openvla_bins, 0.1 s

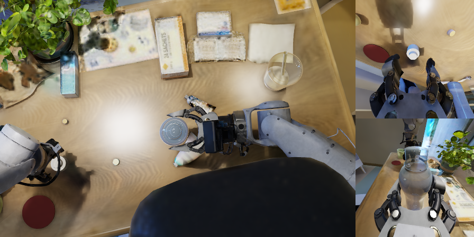R -17 31 892, -100 8 1, -8 -100 0, 72. L -328 109 983, 0 15 99, 53 -84 13, 63. Camera 1059, 0 -16 -99

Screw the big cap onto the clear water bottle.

128 128 128 128 128 128 130 128 128 128 128 128 128 136
